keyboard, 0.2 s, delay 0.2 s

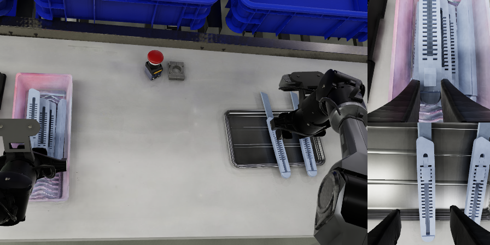R 377 780 393, -2 99 11, 99 1 15, 45. L -158 801 314, -7 78 62, 100 1 9, 21. Camera 875, 16 88 45, 98 -18 0

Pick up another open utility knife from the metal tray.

R> f23 w4 x6 L> r1 x21
